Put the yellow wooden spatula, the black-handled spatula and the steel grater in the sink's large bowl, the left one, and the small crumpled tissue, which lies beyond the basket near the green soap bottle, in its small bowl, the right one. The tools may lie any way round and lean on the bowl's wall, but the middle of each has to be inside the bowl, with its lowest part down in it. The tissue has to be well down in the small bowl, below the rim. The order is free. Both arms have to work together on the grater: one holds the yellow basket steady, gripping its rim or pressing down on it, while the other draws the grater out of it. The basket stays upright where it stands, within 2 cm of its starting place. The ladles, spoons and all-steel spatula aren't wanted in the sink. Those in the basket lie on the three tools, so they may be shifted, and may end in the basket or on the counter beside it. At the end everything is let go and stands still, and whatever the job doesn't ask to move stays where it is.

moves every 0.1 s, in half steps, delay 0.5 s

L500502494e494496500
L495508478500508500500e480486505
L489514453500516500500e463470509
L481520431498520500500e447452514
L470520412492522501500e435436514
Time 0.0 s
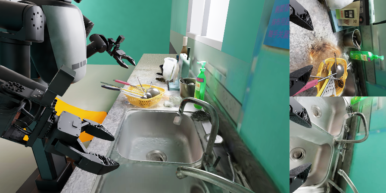C523 R487575337577559523528502404092e391567383 L479574562572558463454500411092e367554538

L461518398486520499500e429420517
L455510393480516497500e429406517
L449500393472510500500e433396519
L447490405468500502500e443392518
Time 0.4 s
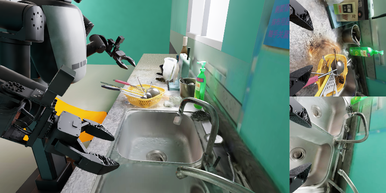C523 R487575337577559523528502404092e391567383 L478575556571557458449501414092e362550539

L453484425466492504500e453390515
L458480445466484506500e465392514
L466482468469480510500e475400514
L471488484473478512500e483416509
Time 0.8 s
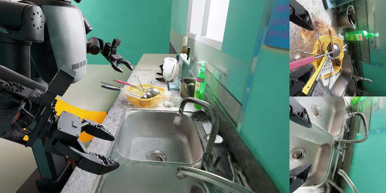C523 R487575337577559523528502404092e391567383 L472575536567548444439494421092e349534542

L480494495483480509500e490436507
L486498497488488507500e494460502
L492500497494496502500e498484502
hold
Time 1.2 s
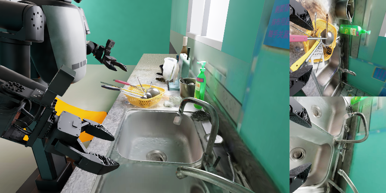C523 R487575337577559523528502404092e391567383 L465570523572535440446474420092e341514545

hold
hold
hold
L497500492494498502500e500494504
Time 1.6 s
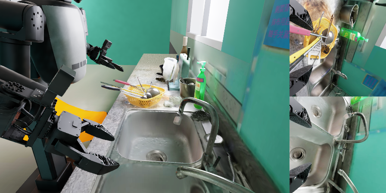C523 R487575337577559523528502404092e391567383 L462569522577532445457462418092e339503546

L494494472476490506500e502484506
L489488453453480511500e503472510
L480494445435468520500e503462514
L469512456428456533500e505454514
L454536471427448545500e507450514
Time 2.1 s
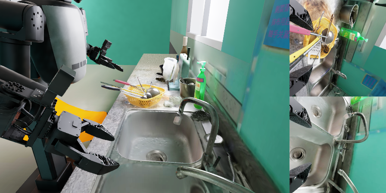C523 R487575337577559523528502404092e391567383 L462569522577531445457461418092e339502547

L437560482431446553500e509450513
L421572487444448554500e509454511
L421568489457458549500e509462509
L443544488474476532500e506474506
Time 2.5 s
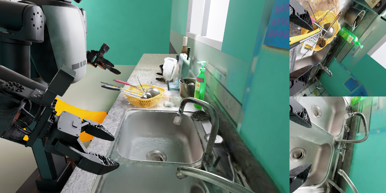C523 R487575337577559523528502404092e391567383 L460567515585521451478431431092e339496549

L476516494489492513500e502490502
L496502498
hold
L502496502
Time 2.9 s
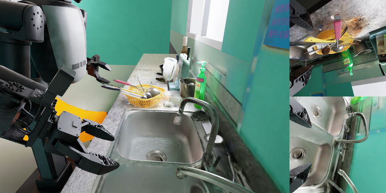C523 R487575337577559523528502404092e391567383 L447579513590536474527409467092e341488551

L502498502
hold
hold
hold
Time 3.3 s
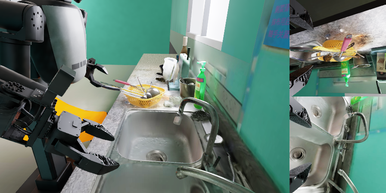C523 R487575337577559523528502404092e391567383 L442583512587543476538410477092e342485552

L512498495496496496500e503516508
L533498486485492489500e517552537
L548506473473490486500e543590569
L552522468471494488500e570610589
L544536471479498491500e590606590
L531540480490502497500e591584574
L515532485e565550546
L503514492e531520520
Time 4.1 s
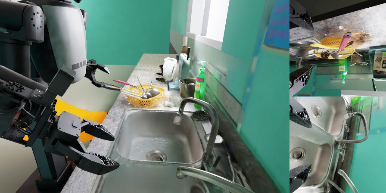C523 R487575337577559523528502404092e391567383 L447582512590537478534407485092e345491556

L498506496
L496504498
hold
hold
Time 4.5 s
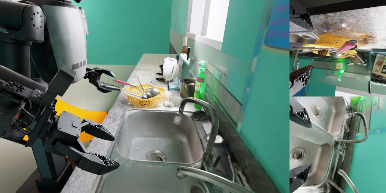C523 R487575337577559523528502404092e391567383 L455588509593530477530405498092e359509571

L498502500502500500460
L500502500502500500460
L500500500500502500460
L500500500500500500460
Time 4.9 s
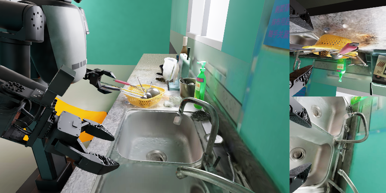C523 R487575337577559523528502404092e391567383 L455589508592530476530405498092e362511573

L500500500500500500460
L500500500500500500460
L500500500500500500466
L500500500500500500480
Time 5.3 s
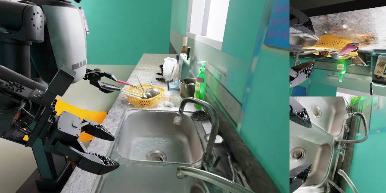C523 R487575337577559523528502404092e391567383 L455590508592530476530405497064e362511573

L500500500500500500494
L500500500500500500495
L500500500500500500495
hold
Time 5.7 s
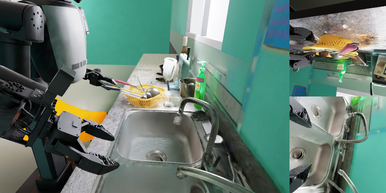C523 R487575337577559523528502404092e391567383 L455590508592530476530405497013e362511573

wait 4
L480486507504502502495
L459472515508504501495
L447464516510504503495
L447464516510504505495
L449464516510504505495
L449466516510506503496
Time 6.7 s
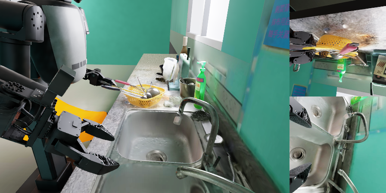C523 R487575337577559523528502404092e391567383 L455589508592530476530405497006e362510574

L449464516508506503496
L449464516510504503496
L449464516510504503496
L447464518510504505496
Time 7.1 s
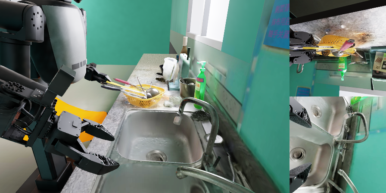C523 R487575337577559523528502404092e391567383 L445583512591533476532406489005e364498577

L449464516510504505496
L449464516510504505496
L451464519512506503496
L451464523514508501496
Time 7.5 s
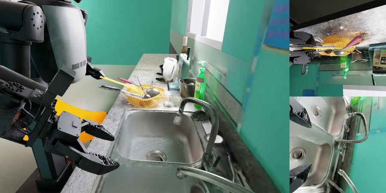C523 R487575337577559523528502404092e391567383 L435576515590537476533407481005e367486578

L458466531520516499496
L464466537526522496496
L476468536528526494496
L482474535530528492496
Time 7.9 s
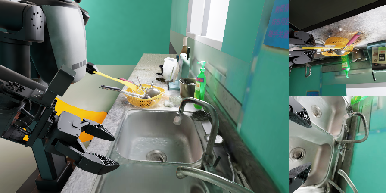C523 R487575337577559523528502404092e391567383 L425568518588541476534410474004e371475578

L487474537530528492496
L487474539530528492496
L492474531527528490496
L496474526527528488496
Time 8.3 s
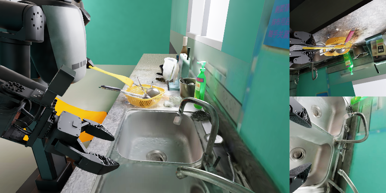C523 R487575337577559523528502404092e391567383 L418561524586542472528414457004e378465578

L503474516527528486496
L511472507527528486496e494454466
L516472499525528484496e489452461
L518472497525528484496
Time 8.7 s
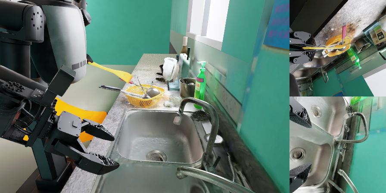C523 R487575337577559523528502404092e391567383 L415556531583544464513424436004e384458577

L520472497525530484496
L520472497525530484496
L522472495525528484496e487462457
L522472495525528482496e483464453
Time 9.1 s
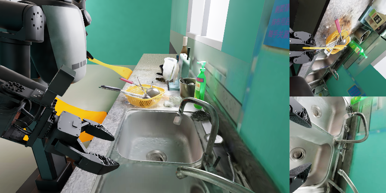C523 R487575337577559523528502404092e391567383 L416550533579543456492436423004e384451573

L524472494525528482496
L524472494525528482496
L522470493523528482496
L522470493523530482496
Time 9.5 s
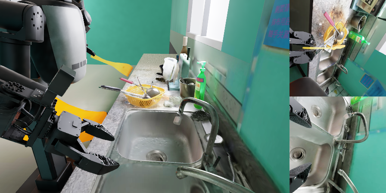C523 R487575337577559523528502404092e391567383 L420545532573543447469452418004e383444566

L524470492525530482496
L524470492525528482496e489478457
L521470491525528482496
L521470491523530482496
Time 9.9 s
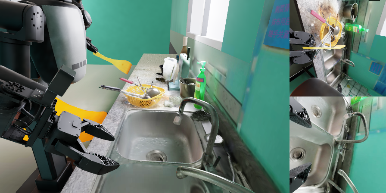C523 R487575337577559523528502404092e391567383 L424540530567544441449470420004e381437557

L516480495513518489496
L508492497506506496496
hold
hold
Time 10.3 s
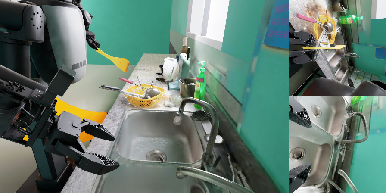C523 R487575337577559523528502404092e391567383 L427534529560547436431490428004e379433550

hold
hold
hold
hold
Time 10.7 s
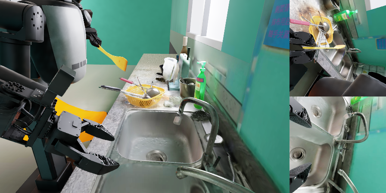C523 R487575337577559523528502404092e391567383 L430531528556549434424500435004e378431546

hold
L502502500e498504506
L510508503496496498496e497510516
L522514506492492497496e492522533
L535522514488488495496e489532547
L543530515486484495496e488544559
L553540514482482495496e491556569
L561548510480482495496e493568577
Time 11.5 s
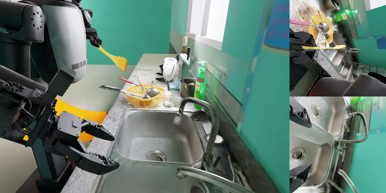C523 R487575337577559523528502404092e391567383 L430532528557549434424500435004e378432547

L570556503478482498496e500582582
L578562495476482500496e510592584
L583568482474484500496e520604583
L588572468474486502496e534614580
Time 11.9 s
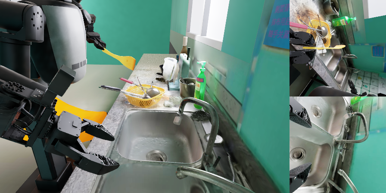C523 R487575337577559523528502404092e391567383 L438537531564541436430497428004e376439556

L593576452476490506496e549618573
L594574431478496507496e567620564
L594570413480500507496e582622551
L593568395485504509496e597618537
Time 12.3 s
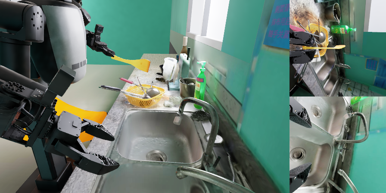C523 R487575337577559523528502404092e391567383 L453548532574531440441487421004e378456572

L586560380491508511496e612608522
L579550366495512508496e625596507
L570538357498516506496e634584493
L558532354504520506496e637566477
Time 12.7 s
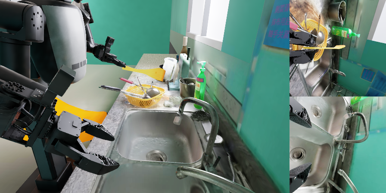C523 R487575337577559523528502404092e391567383 L472564522577526441448472419004e388479586

L548522354510522503496e636550465
L539514363514522499496e635532453
L527510372518522497496e630516443
L518510382522522495496e620504436
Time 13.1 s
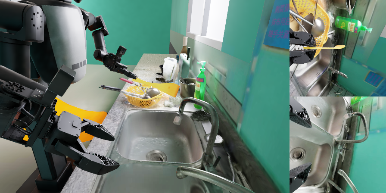C523 R487575337577559523528502404092e391567383 L489576499572529437447464423004e410499590

L513502395523522490496e608492432
L510500409523518490496e596484431
L507500423521516489496e582478432
L504498436521516489496e568476437
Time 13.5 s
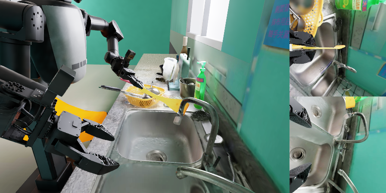C523 R487575337577559523528502404092e391567383 L498581472563536431438469428004e437508582

L503500452519512489496e552476446
L503496462515510489496e541478455
L500500474512508493496e528484466
L501502488508504495496e517490481
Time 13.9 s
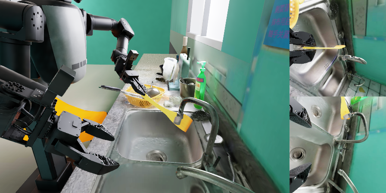C523 R487575337577559523528502404092e391567383 L501582452556544430428484433004e457507570

L502504496e507496491
L500506500
L500506502
L500504502
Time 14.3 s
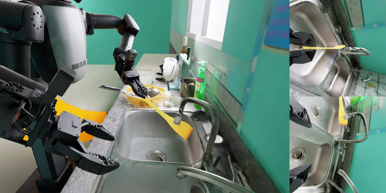C523 R487575337577559523528502404092e391567383 L502582443554548431422498438004e467503560

L500504502
hold
hold
L504510500502500500496e502504496
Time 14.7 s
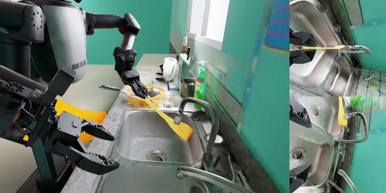C523 R487575337577559523528502404092e391567383 L502581441554549431421500439004e469502558

L514530497508502499496e507510487
L526558492518506499496e514522473
L539578485524508498496e519534459
L549594481528508498496e522546446
L553606480532506502496e520556435
L551612480532502506496e515564427
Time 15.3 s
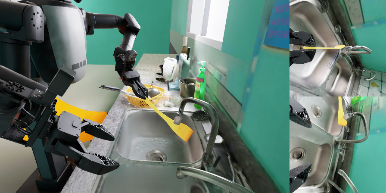C523 R487575337577559523528502404092e391567383 L503584442554550432421502439004e469503556

L543610481531498512496e509570423
L525612486529494520496e501574420
L508610495528490526495e493574420
L488602499524488528495e485570423
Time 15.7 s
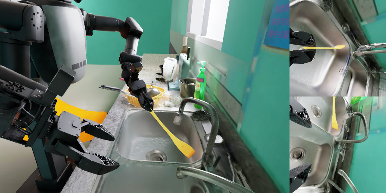C523 R487575337577559523528502404092e391567383 L510601440550562440418514445004e473510548

L468590498520486533495e479564429
L448580504516486535495e476556438
L436566504512488533496e476546449
L438550504510492527496e479534463
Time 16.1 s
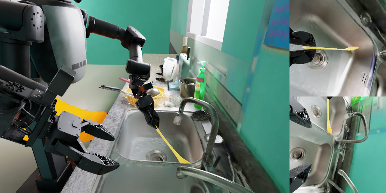C523 R487575337577559523528502404092e391567383 L516625439542580458416517449005e474523533

L456530501505494518496e486522477
L480512497501496508496e493510490
L494504500
hold
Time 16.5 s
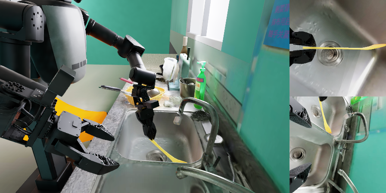C523 R487575337577559523528502404092e391567383 L509643440526593474417507444005e471534520

hold
hold
hold
L498502500500500502530
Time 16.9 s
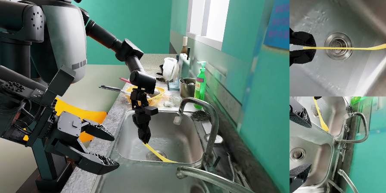C523 R487575337577559523528502404092e391567383 L502648441517596478419501441004e468538515

L498502500500500500530
L500500498500500500525
L498500498500500500510
hold
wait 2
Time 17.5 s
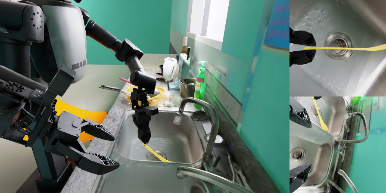C523 R487575337577559523528502404092e391567383 L502648441516596478419500441015e468538515

hold
L496472504
L493446511
L501416512496500496500
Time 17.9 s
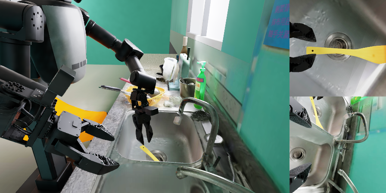C523 R487575337577559523528502404092e391567383 L502648441517596478419500441032e469538516

L507402514494500494500
L511390513492498495500
L515386511491498493500
L517384511491498493500
L513384511491498493500
L515384515491498491500
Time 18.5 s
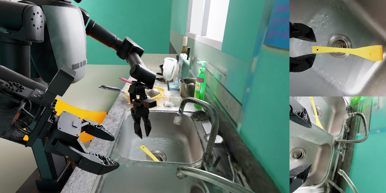C523 R487575337577559523528502404092e391567383 L500637443517596477419500441032e470535523

L513386515491498493500
L512394533486492495500
L513400547478486494500
L511418569474482496500
